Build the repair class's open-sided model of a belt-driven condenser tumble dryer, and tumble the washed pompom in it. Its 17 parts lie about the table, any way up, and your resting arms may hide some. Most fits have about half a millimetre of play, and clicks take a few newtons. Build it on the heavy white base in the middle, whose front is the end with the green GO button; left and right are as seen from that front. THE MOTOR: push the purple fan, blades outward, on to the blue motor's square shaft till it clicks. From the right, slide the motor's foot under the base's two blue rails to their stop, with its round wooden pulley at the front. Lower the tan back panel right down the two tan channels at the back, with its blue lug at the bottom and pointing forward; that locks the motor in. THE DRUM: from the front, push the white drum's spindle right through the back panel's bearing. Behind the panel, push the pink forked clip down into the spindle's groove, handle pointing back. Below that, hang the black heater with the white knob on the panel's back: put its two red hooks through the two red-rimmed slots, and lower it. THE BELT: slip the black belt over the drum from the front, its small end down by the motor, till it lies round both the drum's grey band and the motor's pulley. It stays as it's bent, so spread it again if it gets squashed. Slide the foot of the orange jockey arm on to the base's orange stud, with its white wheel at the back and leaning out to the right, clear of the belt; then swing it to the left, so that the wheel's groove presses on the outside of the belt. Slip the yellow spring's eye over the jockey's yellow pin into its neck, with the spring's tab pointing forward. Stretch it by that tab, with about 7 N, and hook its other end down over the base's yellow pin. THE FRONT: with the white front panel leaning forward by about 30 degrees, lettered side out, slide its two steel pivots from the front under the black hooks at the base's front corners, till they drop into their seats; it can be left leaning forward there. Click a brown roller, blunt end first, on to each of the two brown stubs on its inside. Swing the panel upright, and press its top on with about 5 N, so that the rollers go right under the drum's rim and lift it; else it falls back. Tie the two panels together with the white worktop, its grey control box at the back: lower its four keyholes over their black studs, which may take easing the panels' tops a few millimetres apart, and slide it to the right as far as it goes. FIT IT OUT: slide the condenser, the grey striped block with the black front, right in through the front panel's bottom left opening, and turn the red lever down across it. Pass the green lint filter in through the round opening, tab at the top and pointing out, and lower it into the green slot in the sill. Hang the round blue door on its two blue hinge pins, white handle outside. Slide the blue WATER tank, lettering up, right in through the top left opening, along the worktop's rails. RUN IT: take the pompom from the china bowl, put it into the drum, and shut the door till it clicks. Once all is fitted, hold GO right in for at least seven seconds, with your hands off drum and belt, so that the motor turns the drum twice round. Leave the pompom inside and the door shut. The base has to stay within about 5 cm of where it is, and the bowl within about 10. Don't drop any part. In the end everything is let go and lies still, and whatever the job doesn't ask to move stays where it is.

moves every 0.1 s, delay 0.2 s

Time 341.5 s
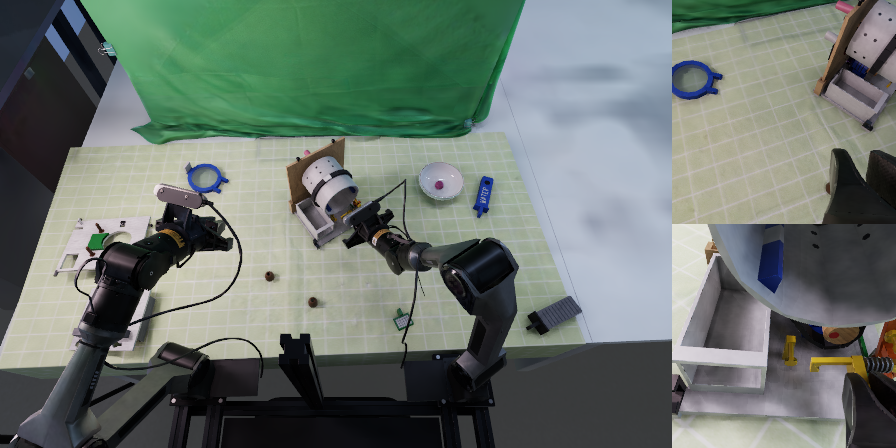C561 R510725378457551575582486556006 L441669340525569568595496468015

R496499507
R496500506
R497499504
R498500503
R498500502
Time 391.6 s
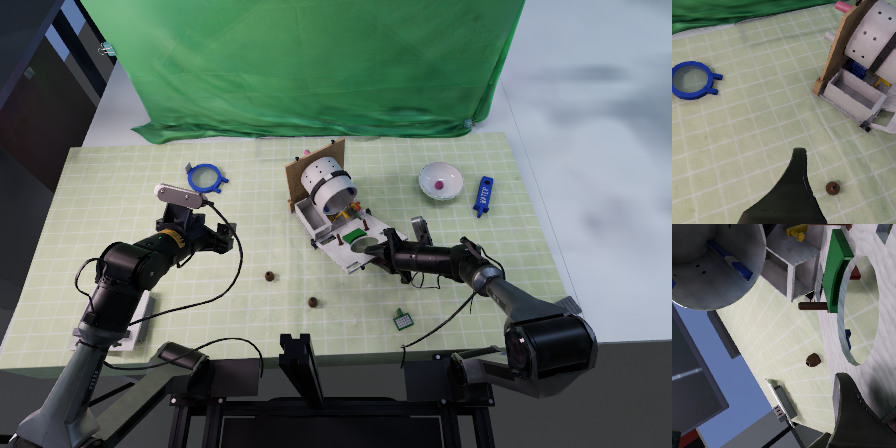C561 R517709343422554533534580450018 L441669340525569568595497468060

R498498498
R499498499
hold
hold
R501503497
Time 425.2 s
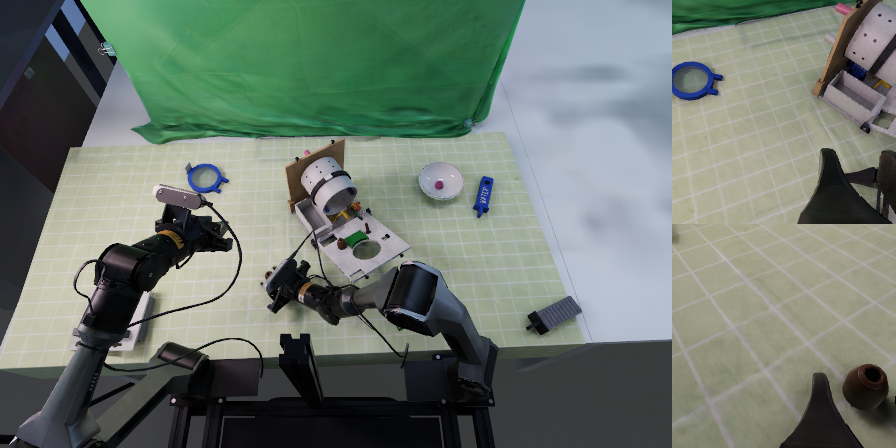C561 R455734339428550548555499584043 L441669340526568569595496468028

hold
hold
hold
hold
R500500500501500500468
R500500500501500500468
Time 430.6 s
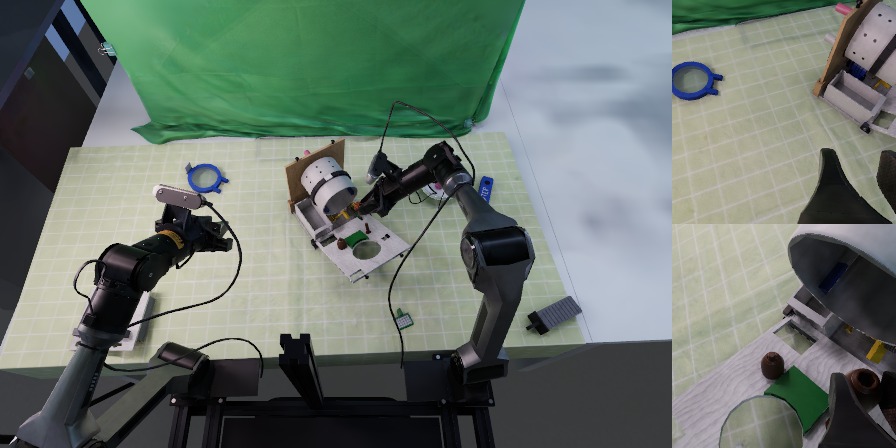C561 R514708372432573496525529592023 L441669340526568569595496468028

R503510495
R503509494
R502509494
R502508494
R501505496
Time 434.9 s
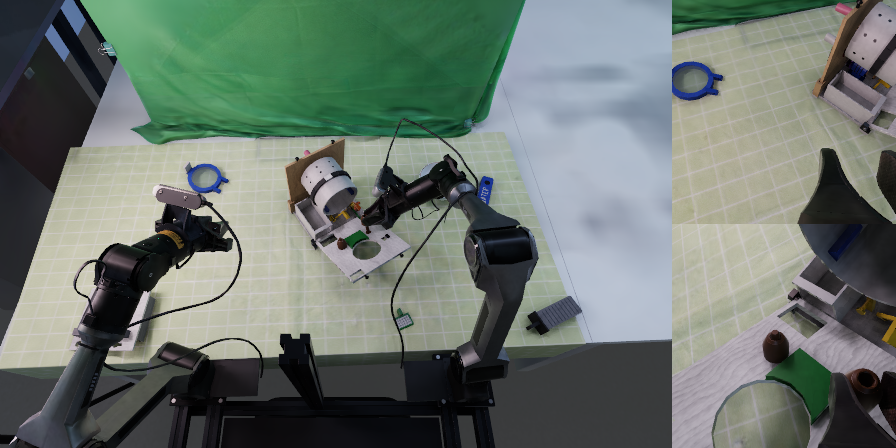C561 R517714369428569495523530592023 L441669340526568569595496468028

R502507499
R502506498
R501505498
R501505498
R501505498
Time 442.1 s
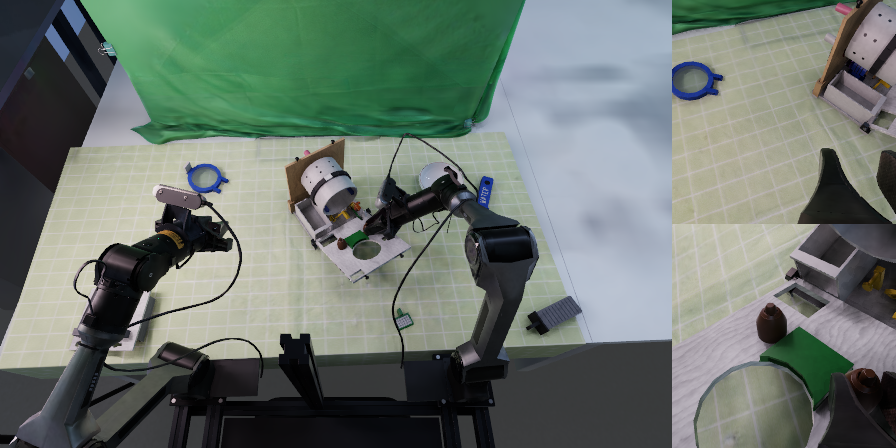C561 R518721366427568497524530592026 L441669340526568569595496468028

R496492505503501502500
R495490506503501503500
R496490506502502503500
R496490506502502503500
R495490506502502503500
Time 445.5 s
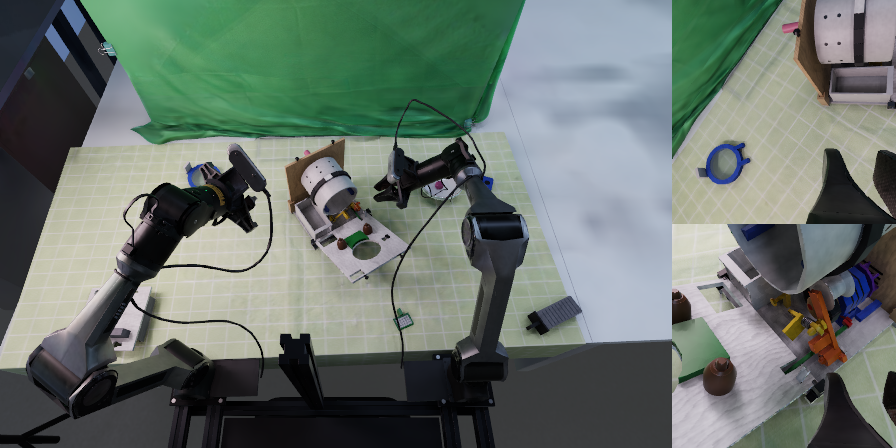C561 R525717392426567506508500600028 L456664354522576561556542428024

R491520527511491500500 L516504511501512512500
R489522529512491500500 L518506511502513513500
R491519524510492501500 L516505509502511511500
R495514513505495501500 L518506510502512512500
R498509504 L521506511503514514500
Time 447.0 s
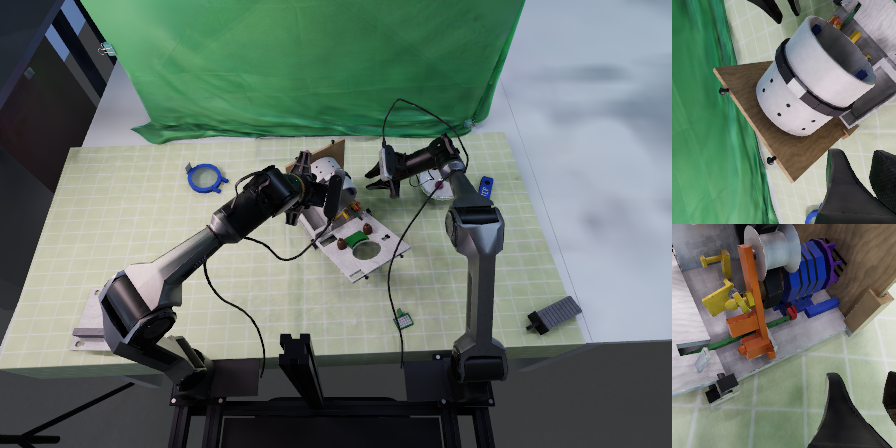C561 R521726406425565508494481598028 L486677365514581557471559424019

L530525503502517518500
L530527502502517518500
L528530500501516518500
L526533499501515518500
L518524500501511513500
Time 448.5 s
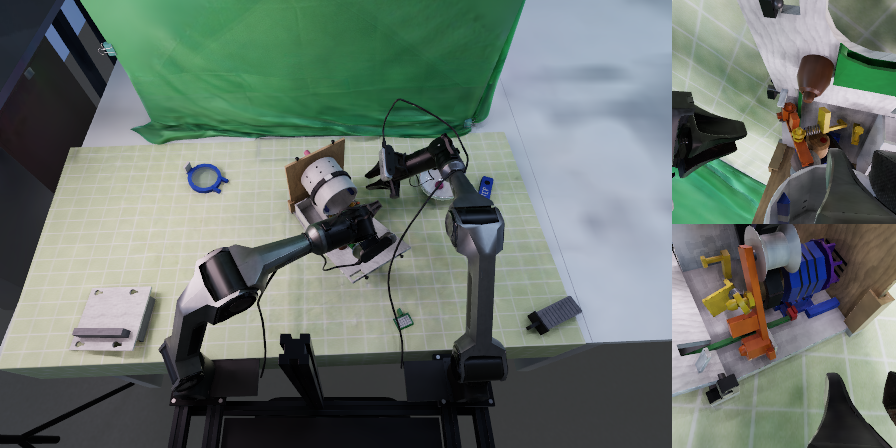C561 R521726406424565508494481598028 L509712366499585553417529452019

L496516513
L496516513
L496512510
L496511509
L496510508
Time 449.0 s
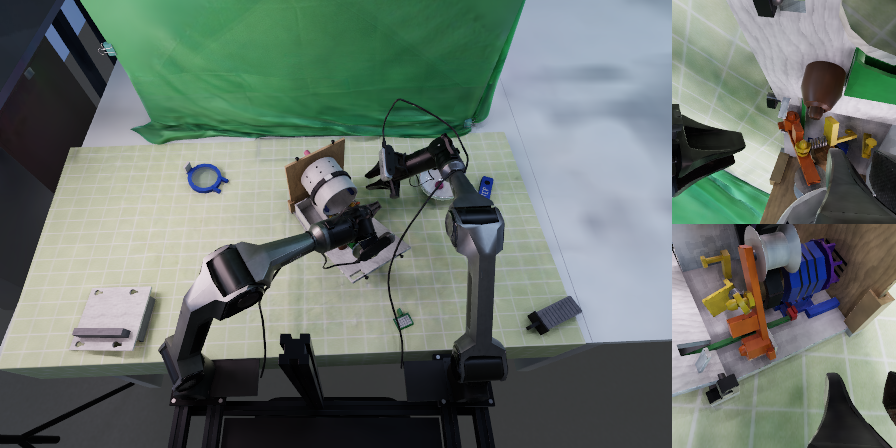C561 R521726406424565508494481598028 L509717370498585553417528452019

L496511509
L496511509
L495511509
L496510508
L496508506
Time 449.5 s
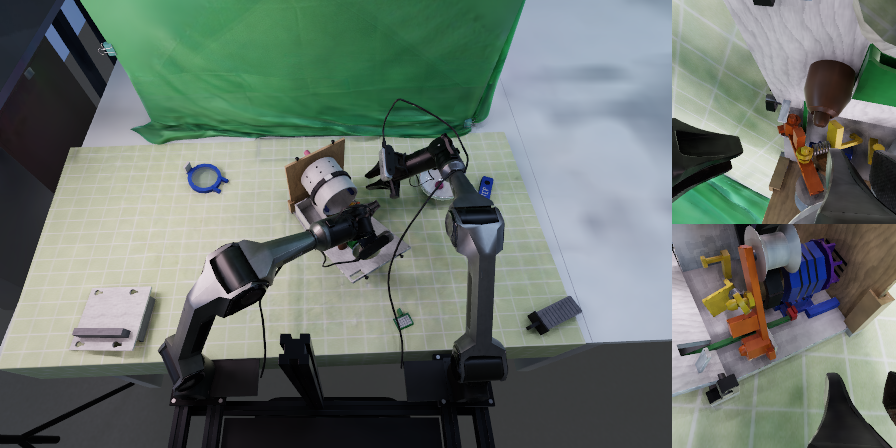C561 R521726406424565508494481598028 L508719372498585553417528452019

L496506504
L496505504
L496504503
L496504503
L497504502
L498503502
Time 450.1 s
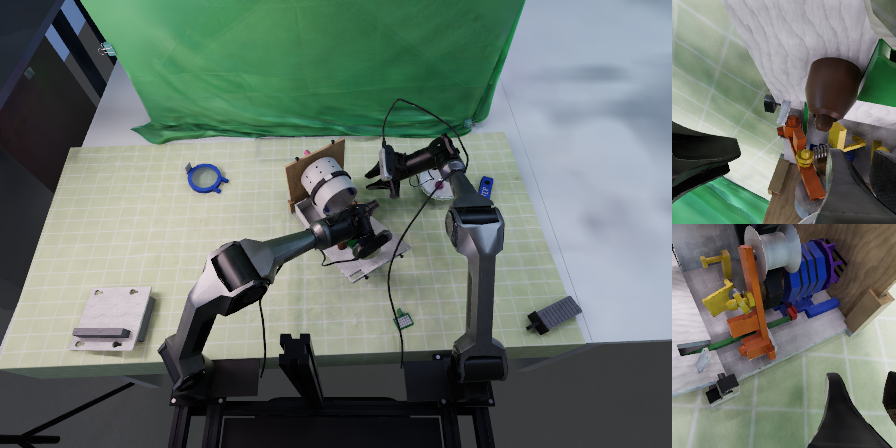C561 R521726406424565508494481598028 L508721373498585553417528452019

hold
hold
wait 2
L501505504
L500511508
L500514511
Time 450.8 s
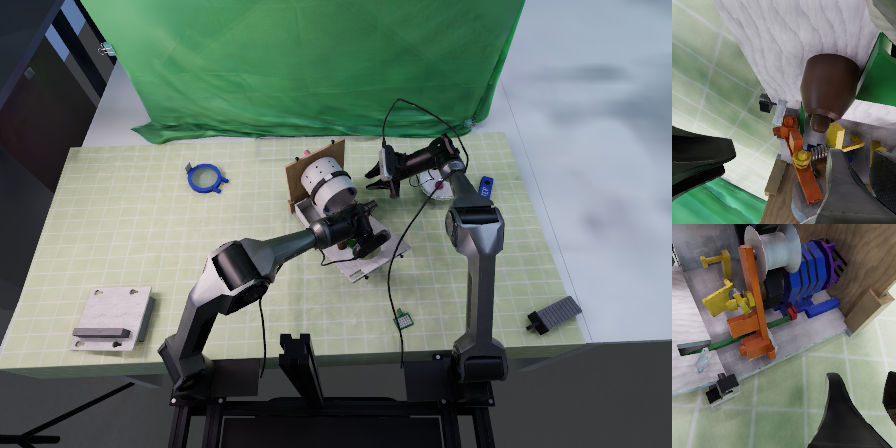C561 R521726406424565508494481598028 L507722374497585553417527451019

L501513511500501500500
L501508509
L502505507
L503503507
L503500506
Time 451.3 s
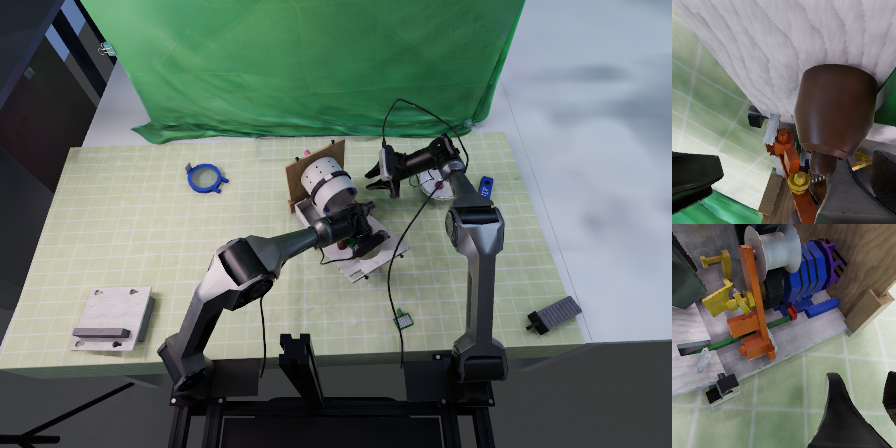C561 R520726406424565508494481598028 L506728377496585552417526451019

L502500506
L502501507
L503500506
L503500506
L503499505
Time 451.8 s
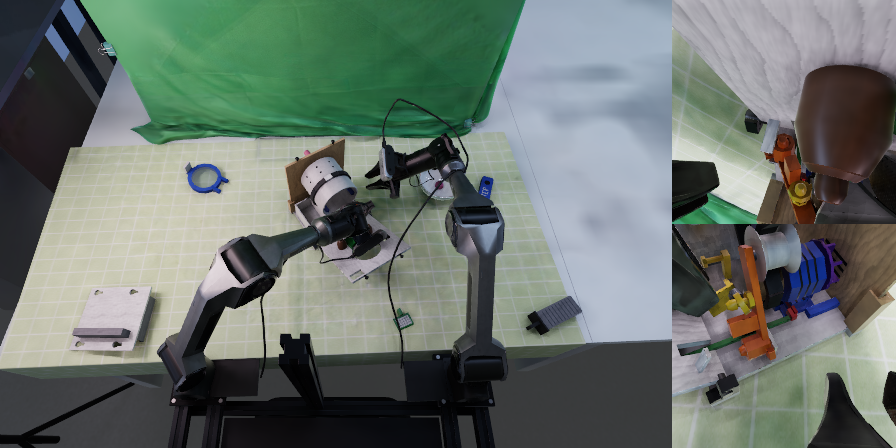C561 R520726406424565508494481598028 L506730379496585552417526451019

L503500505
L502500504
L503499503
L503499502
L502499502
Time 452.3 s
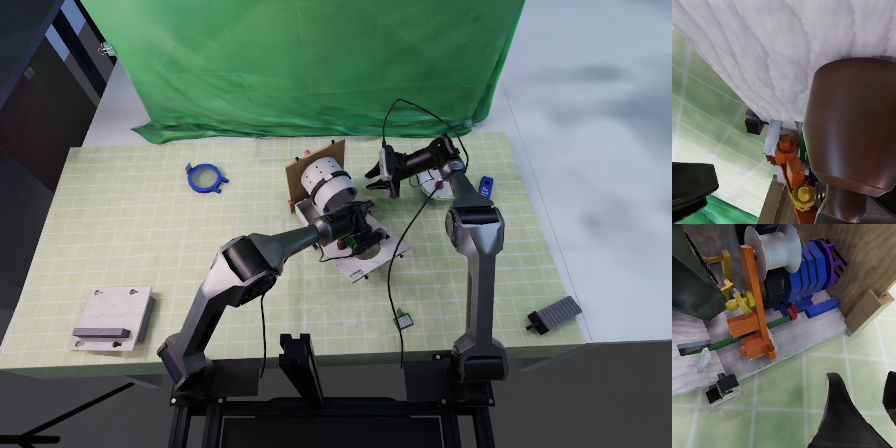C561 R520726406424565508494481598028 L506731380497585552417527452019

L502499502
L502499502
L502499501
L502499501
hold
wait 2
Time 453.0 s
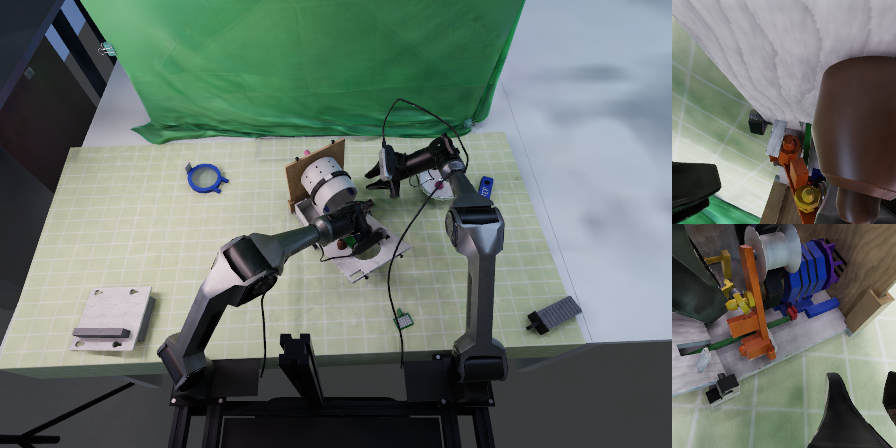C561 R520726406424565508494481598028 L506731380497585553417527452019

hold
L500499500500500500494
L500499500500500500494
L500499500500500500492
L500499500500500500493
L500499500500500500495
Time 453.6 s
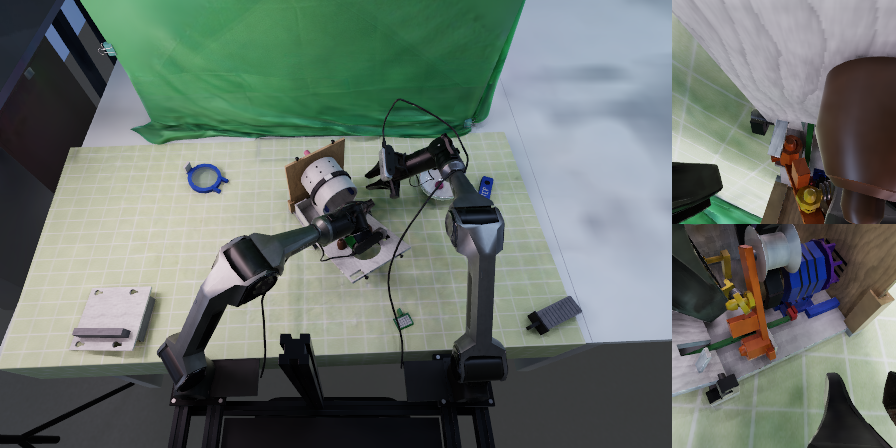C561 R520726406424565508494481598028 L506731381497585553417527452010

L500499500500500500495
L499500500500500500495
L499500500500500500495
L500500499500500500504
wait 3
L499499499
L499497497499500501500
L498496496498499502500
L497495496497498503500
L498494497497497503500
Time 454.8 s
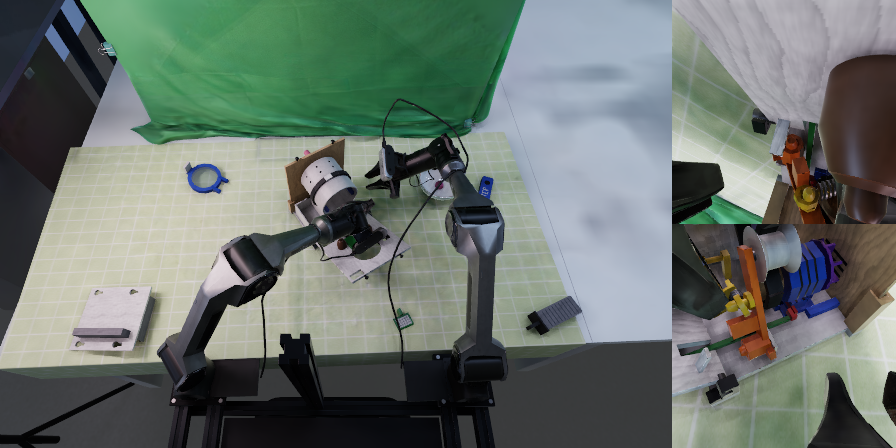C561 R520726406424565508494481598028 L507731381497585553416527452008

L498495497496497503500
L498494497496497504500
L498493496496496504500
L498493496496496504500
L498493496496496504500
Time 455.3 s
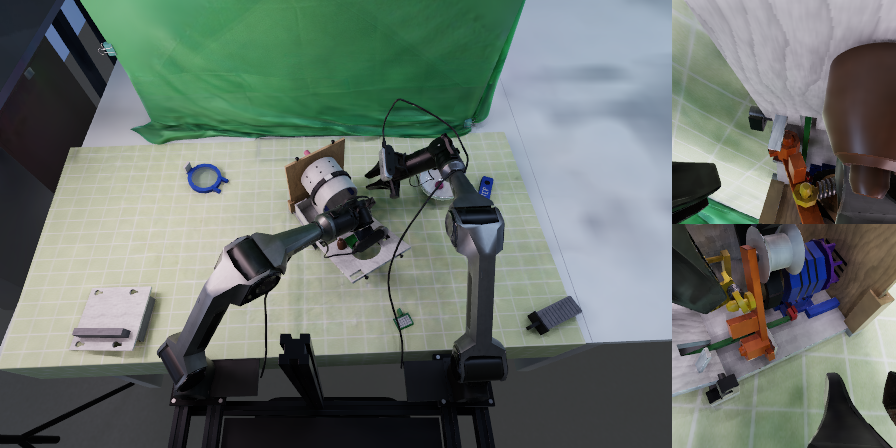C561 R520726406424565508494481598028 L506729380492587548417521449008

L498494497497497503500
L498495497498497502500
L499496498
L499496498
L499496498
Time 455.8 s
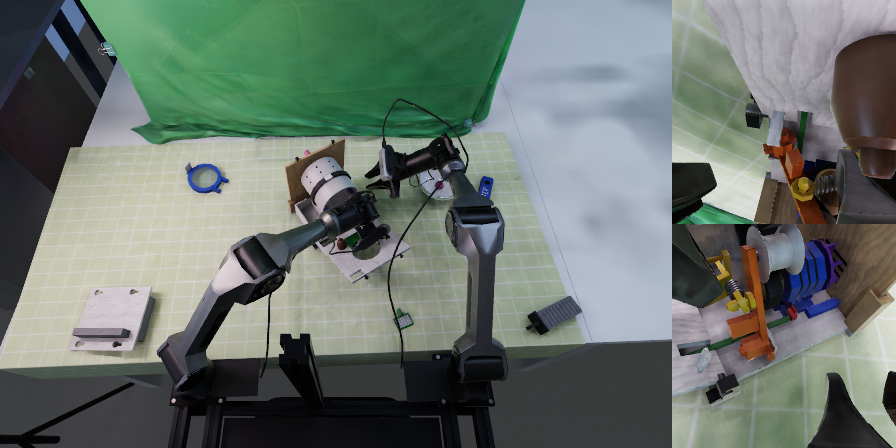C561 R520726406424565508494481598028 L506728379488588545417516446007

L499497498
L500497499
L500497499
hold
hold
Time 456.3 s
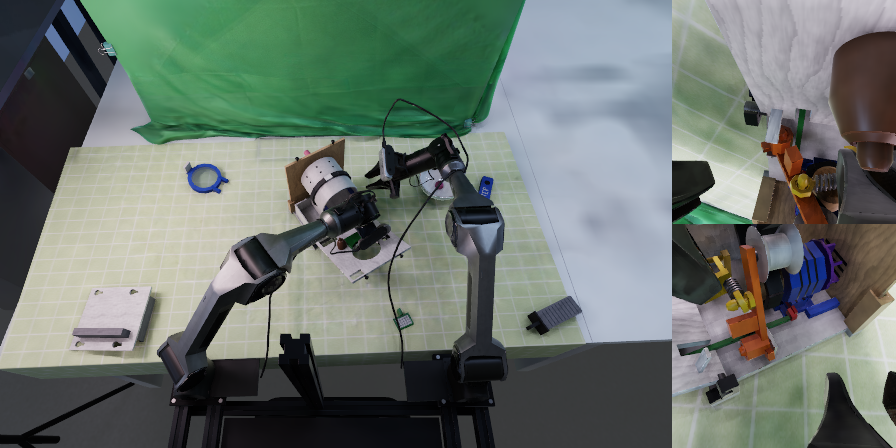C561 R520726406424565508494481598028 L506728379487588545418515445007

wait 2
L500497500500500500490
L499494500
L499494500
L499495501
L499495501
L499495501
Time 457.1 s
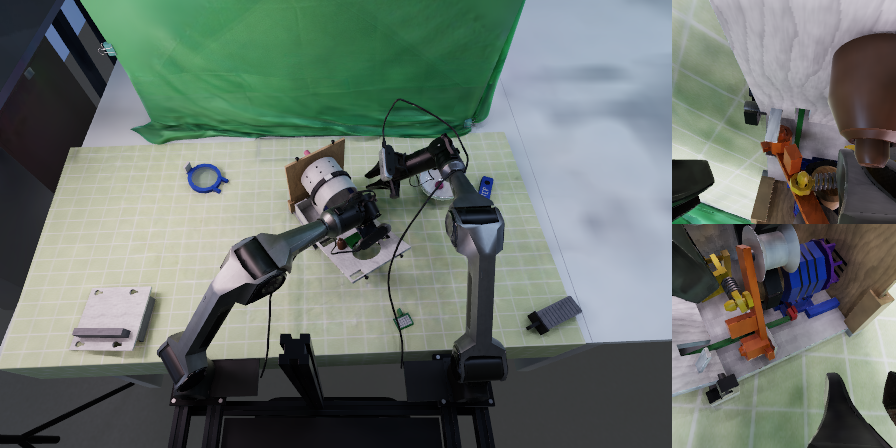C561 R520726406424565508494481598028 L506728379487589544418515445006

L499495501
L499495501
L499496501
L499497501
L499497501
L499497501
L499497501
L499497501
L499498501
L500498500
L500498500
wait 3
L498499500
L496499500
L494500499
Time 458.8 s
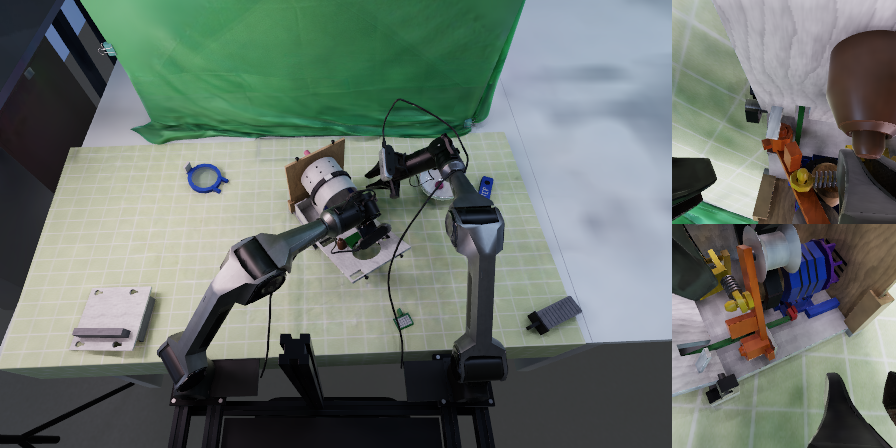C561 R520726406424565508494481598028 L506727379487589544418515445006

L493502497
L492503497
L489503496
L488503495
L487503495
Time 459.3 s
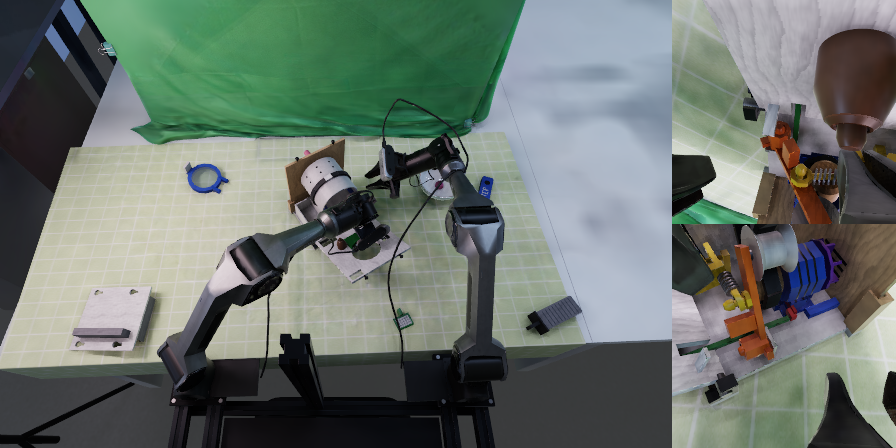C561 R520726406424565508494481598028 L505726378489589545417516447006

L488503497
L489502498499497502495
L490502499499497502495
L490502500499497502495
L490502500499497502496
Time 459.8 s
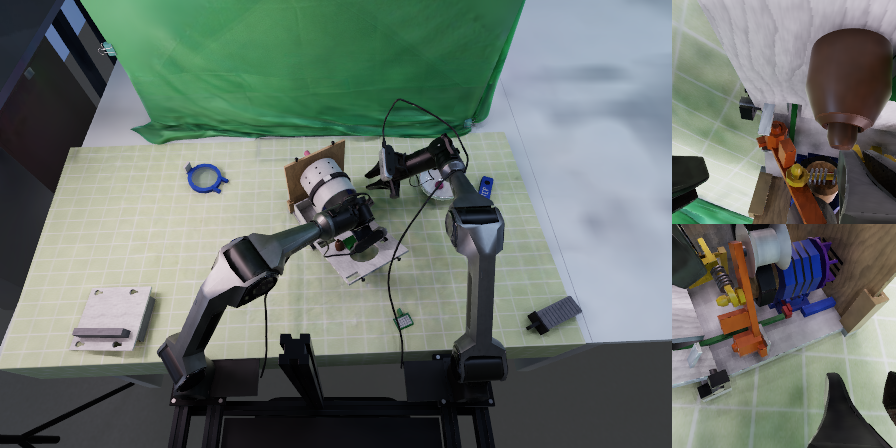C561 R520726406424565508494481598028 L504727377490589545416517448006

L490502499499497502496
L491502500499497502496
L492502500499497502496
L493502501
L493502501
L494501501
L495501501
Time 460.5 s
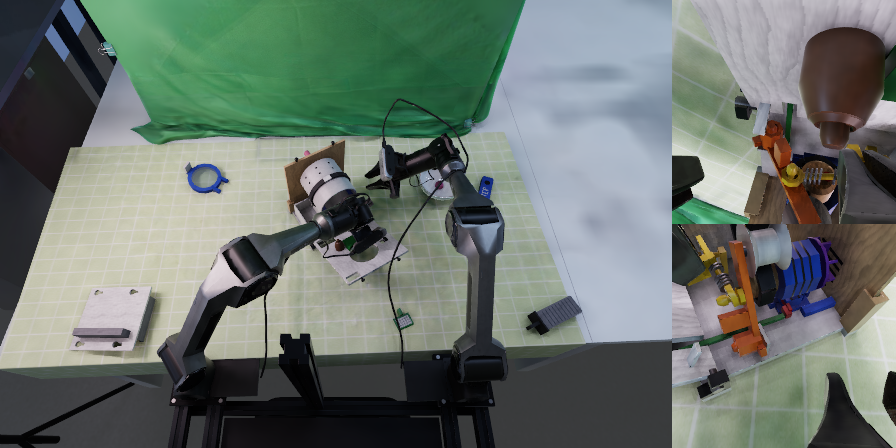C561 R520726406424565508494481598028 L503727376489589545417516447006

L495502501
L495502501
L495501501
L495501501
L495502501
L495502501
L495501501
L495501501
L493502501
L491503500
L489503499
L489503499
L492503501
L494503503
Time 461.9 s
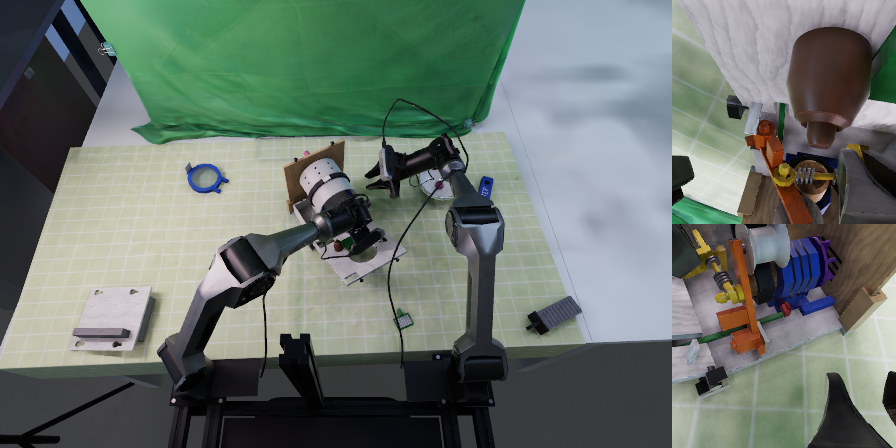C561 R520726406424565508494481598028 L501727375488589544417515446006

L495503503
L496503504
L496503504
L496503504
L496503504
L496503503
L496503504
L496503504
L496503503
L496503503
L496503503
L495504503
L494505503
L494507503
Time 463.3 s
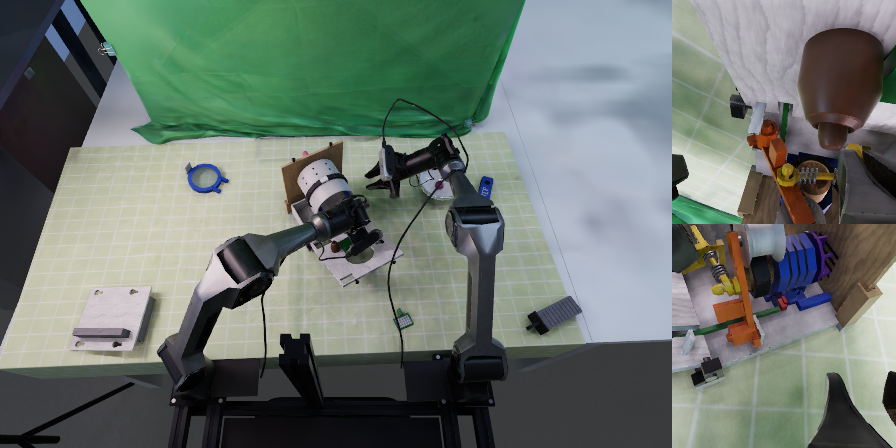C561 R520726406424565508494481598028 L501727375488589544417516446006

L493508502
L492509502
L491510502
L490511501
L489512501
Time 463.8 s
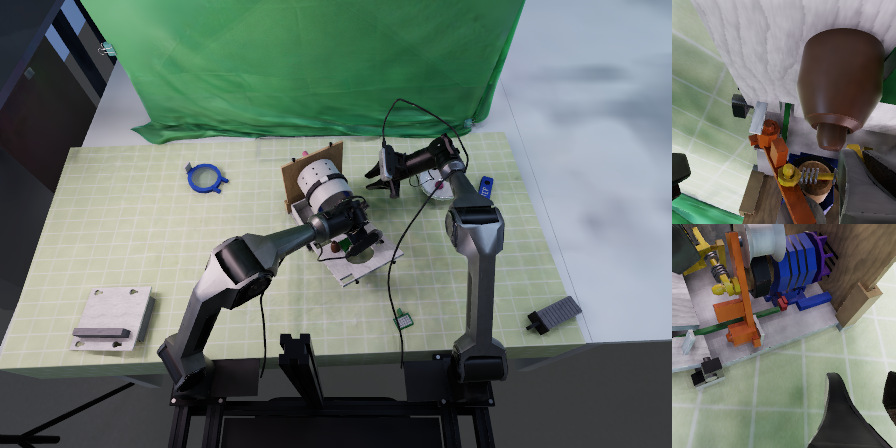C561 R520726406424565508494481598028 L501727375490588546417518447006

L489514501
L489515501499498502496
L489515501498498503496
L490514501498498503496
L490514501498498503496
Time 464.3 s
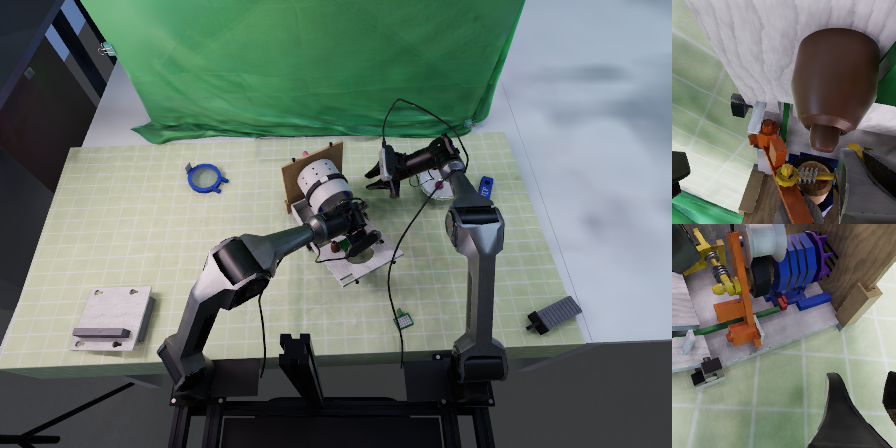C561 R520726406424565508494481598028 L500727375491588547417519448006

L490514501498498503496
L490514501497498503496
L490514501497498503496
L490514501497498503496
L490514501497498503496
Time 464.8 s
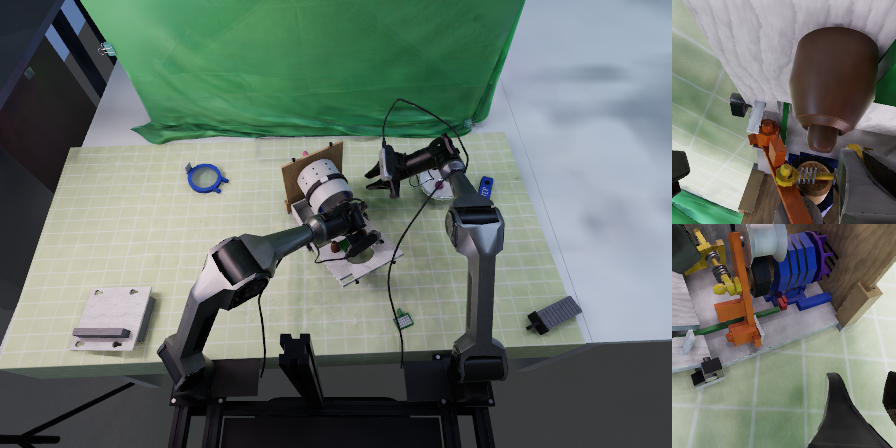C561 R520726406424565508494481598028 L500727375491588547417519448006

L490514501497498503496
L490514501497498503496
L490514501497498503496
L490514501497498503496
L491513501498498503496
L491513501498498503496
L491513500497498503496
L491513500498499501496
L491512500499500500496
L491511500500500498496
L491510499500500498496
L491510499500500497496
L492508499500500497496
L493507499500500497496
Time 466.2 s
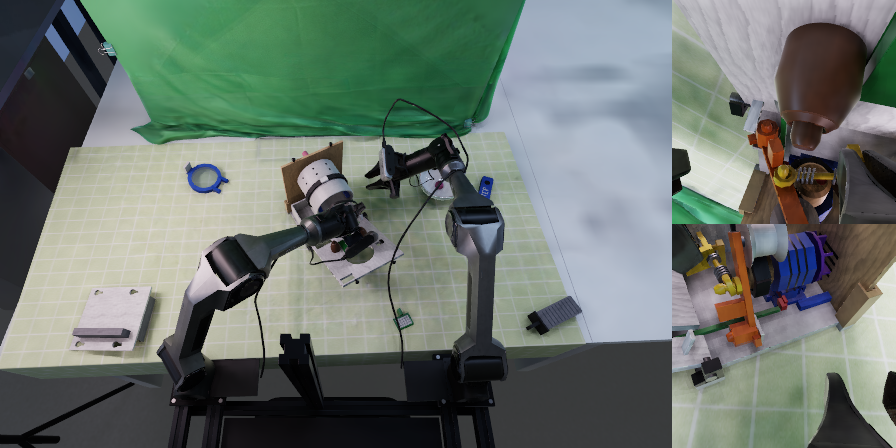C561 R520726406424565508494481598028 L500728375497587549417525450006

L493506498500500497496
L493506498500500497496
L495505498500500496496
L496504498
L497504498
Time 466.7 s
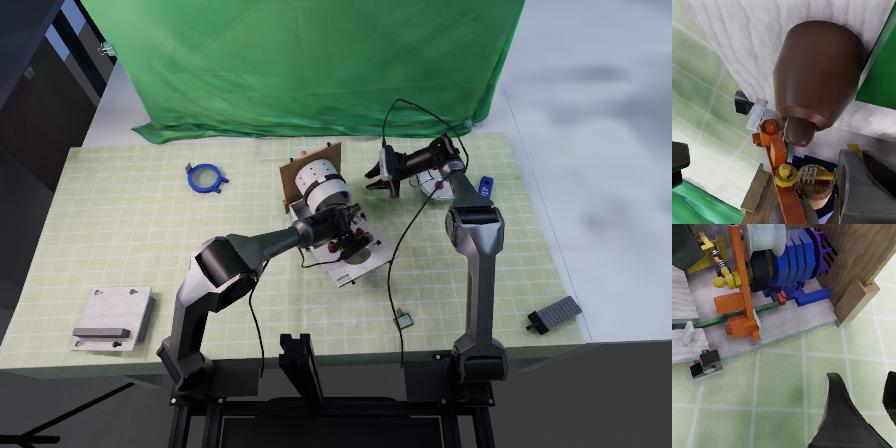C561 R520726406424565508494481598028 L498728375503586551418531452006

L498504499
L498504499
L498504499
L499504499
L499504499
L499504499
L499504499
L499504499
L499504499
L499504499
L499504499
L500504500
L501504500
L502504501
L502503502
L502503502
L502503501
L502503501
L502503502
L502503501
L502503501
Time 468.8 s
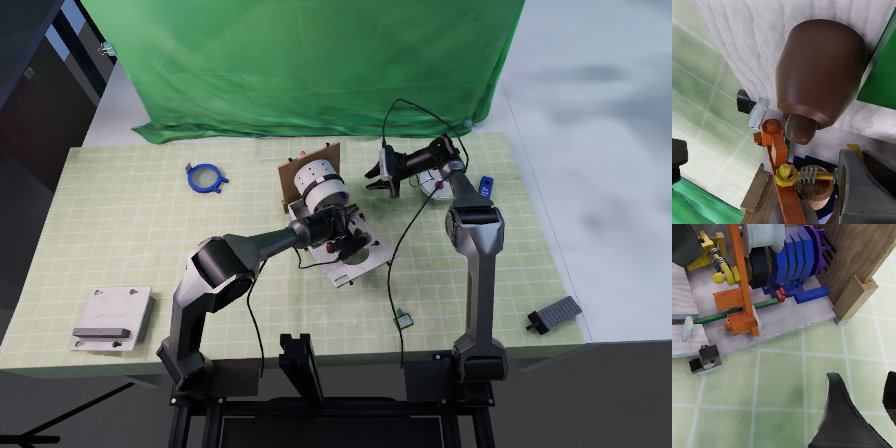C561 R520726406424565508494481598028 L498728375503586551418531452006

L502503501
L502503502
L502503501
L502503501
L501503501
L502503501
L502503501
L501503501
L501503501501501499496
L500503502501502499496
L500504502501503498496
L499504502502504498496
L498504502502505497496
L498505502502505497496
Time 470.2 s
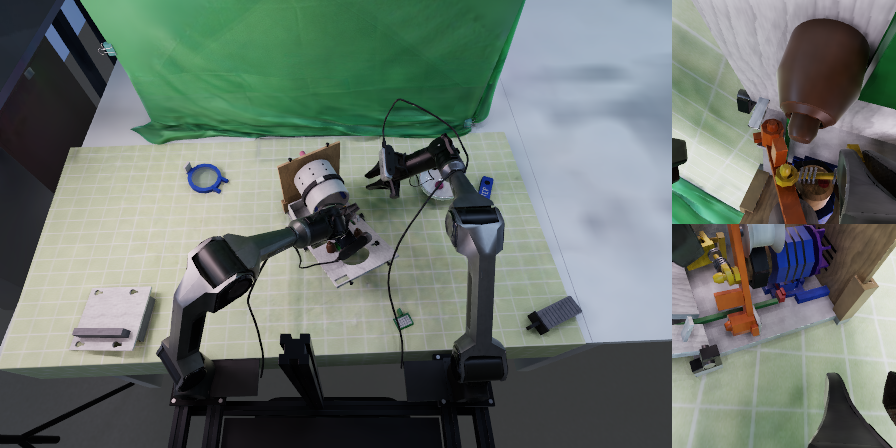C561 R520726406424565508494481598028 L498728375504586551418532452006

L498504502501504498496
L498504502501503499496
L499504502
L499504502
L499504502
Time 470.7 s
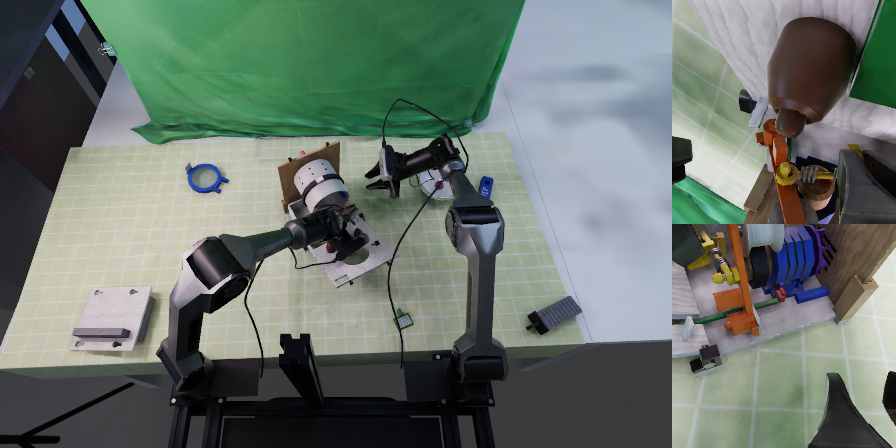C561 R520726406424565508494481598028 L498728375507585552418534455006

L499504502
L499504502
L498504502
L499504502
L499504502
L499504502
L499504502
L499504502
L499503501500501500519
L500502500500501500519
L500500499500501500512
L504495500501501499500
L503496500
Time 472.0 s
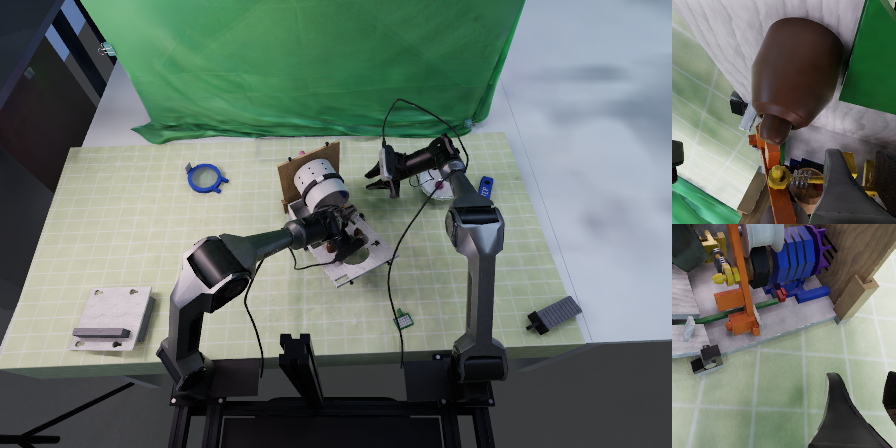C561 R520726406424565508494481598028 L497730374506586551418533454022

L503496500
L503496500
L503496500
L503496500
L503496500
L503496500
L503496500
L503496500
L503497500
L503497500
L503497500
L502497500
L502497500
L502497500
L502498500
L502498500
L502498500
L502498500
L502498500
L502498500
L502499500
L502499500
L502499500
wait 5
L503498499
L505496499
L504494497
L502494494
L501495492
L500495491
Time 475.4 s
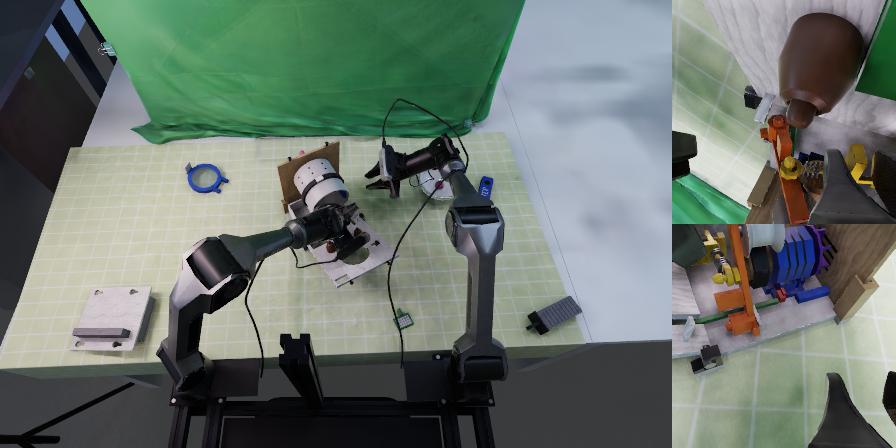C561 R520726406424565508494481598028 L498726375507585552418535454023

L500493488
L500491485
L501491482498501502500
L502493479497501502500
L502494478496502502500
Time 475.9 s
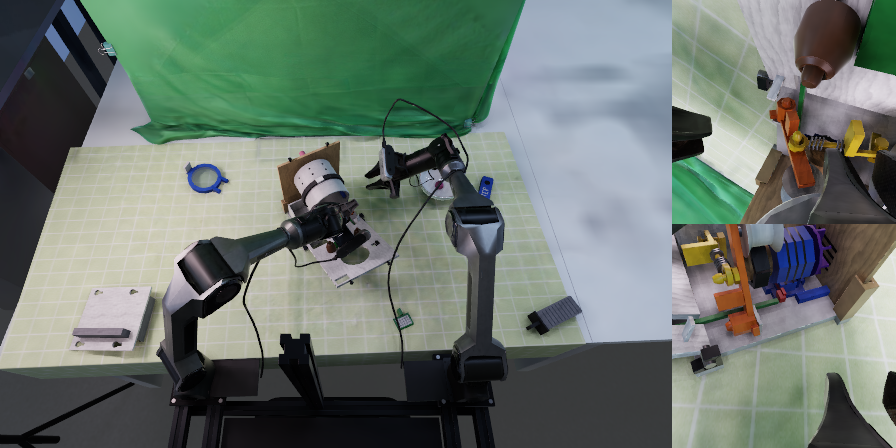C561 R520726406424565508494481598028 L497720373507584554419536454023

L505494476496502502500
L506501479496503502500
L507507483497503501500
L507511486497503501500
L506512487496503502500
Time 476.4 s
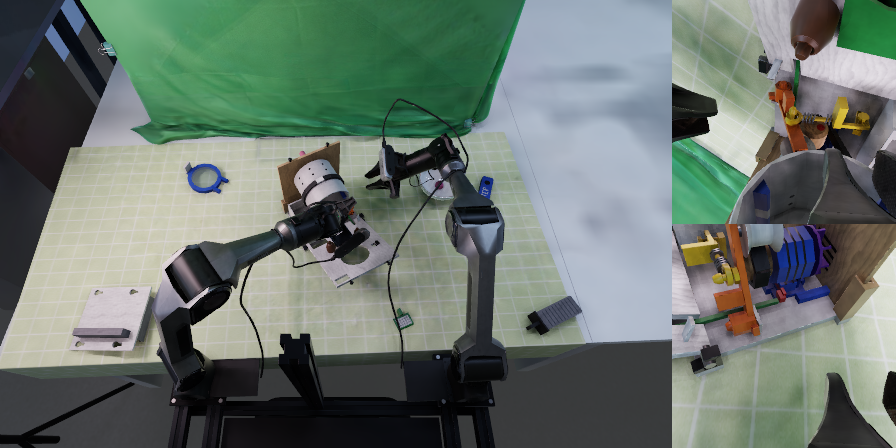C561 R520726406424565508494481598028 L496714370505584554419536453023

L506513487496502502500
L506513487496503502500
L505512489497502502500
L502511492497502502500
L500509496
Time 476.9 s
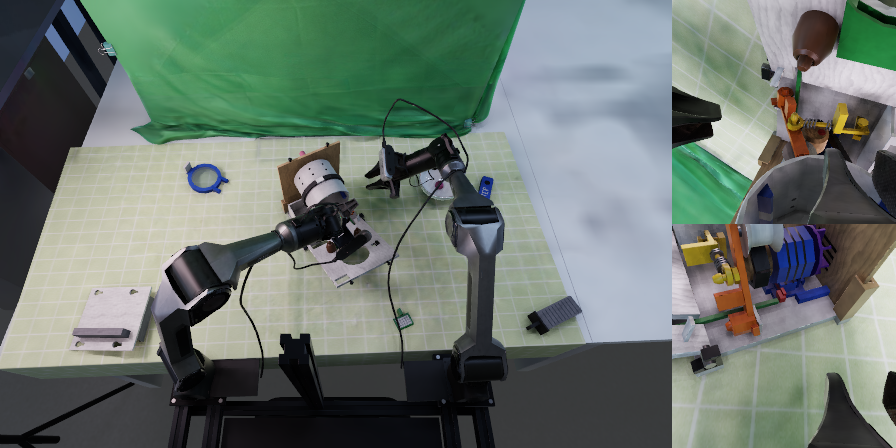C561 R520726406424565508494481598028 L498714368506585553419535454023

L499506498
L499502500
hold
hold
hold
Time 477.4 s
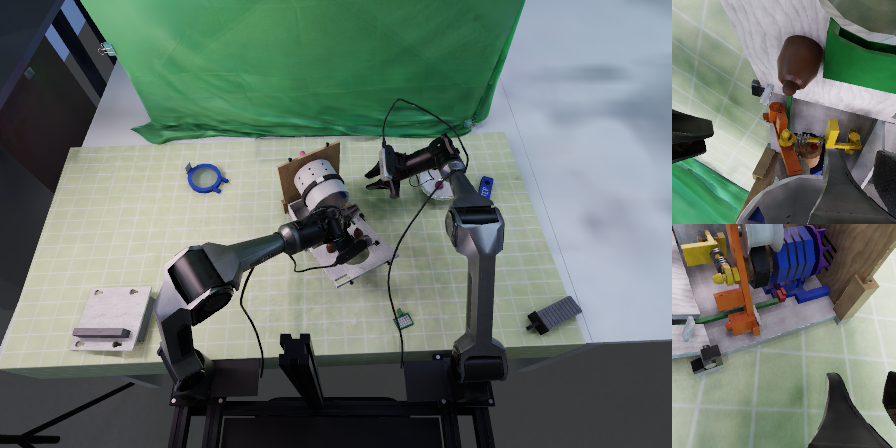C561 R520726406424565508494481598028 L498716367506586551417533454023

L500497499
L500494497
L501488491
L502481486
L498468485500497496500
L495458486500494494500
L495465492500494494500
L490466497500490491500
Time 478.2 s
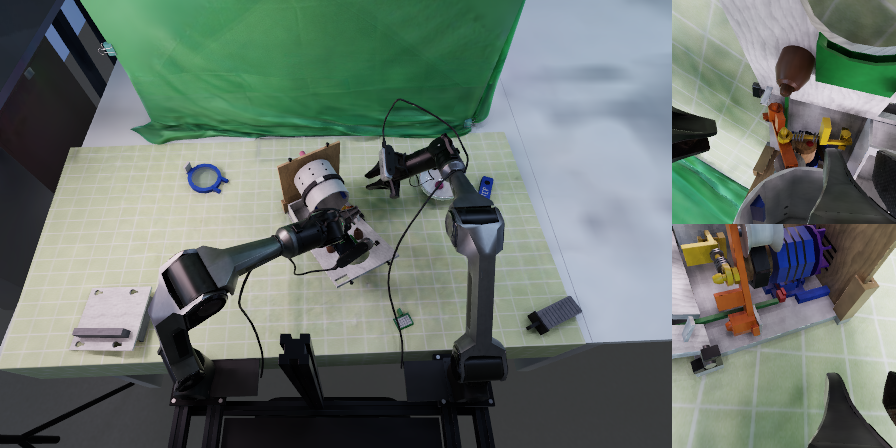C561 R520726406424565508494481598028 L497710362506586550419533452023

L484465499499485489500
R500491501502500500500 L479463502499480486500
R500482503504500500500 L474463504498478484500
R497469502507500499500 L476469504498480485500
R495457501510499498500 L479474503499482487500
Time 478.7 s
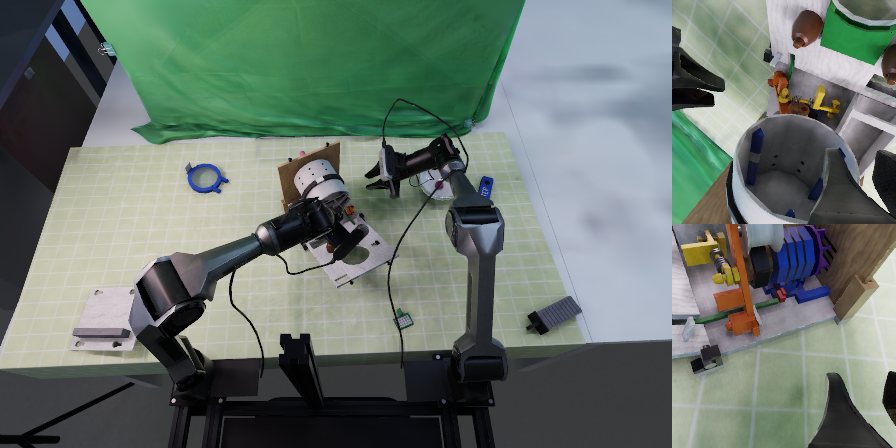C561 R520725406424565508494481598028 L491698361507587550433541438023

R493451500512498498500 L482477502499484488500
R490454494511498497495 L482479501499484489500
R486457489510497495495 L482480500499485489500
R484459486509497495500 L481481500499485489500
R482465481507497493500 L481482499499485489500
